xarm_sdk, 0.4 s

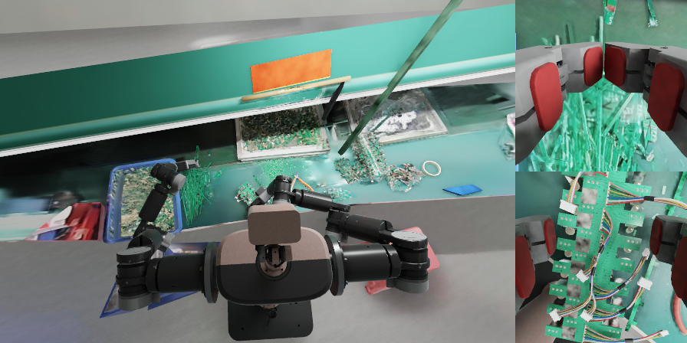R 381 37 31, 17 25 -95, 68 -73 -7, 106. L 615 374 48, 52 -10 -85, 5 -99 15, 10. Camera -112 32 1308, 47 -1 -88, -5 -100 -2
right.set_servo_cartesian([381.3, 36.8, 31.1, -176.0, -17.1, 41.8])
right.set_gripper_position(847)
left.set_servo_cartesian([615.0, 374.3, 47.9, 170.2, -30.9, 8.1])
left.set_gripper_position(77)

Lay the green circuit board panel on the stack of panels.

right.set_servo_cartesian([378.4, 37.9, 28.9, -175.7, -17.0, 41.6])
right.set_gripper_position(721)
left.set_servo_cartesian([614.9, 374.2, 47.8, 170.1, -30.8, 8.1])
left.set_gripper_position(78)
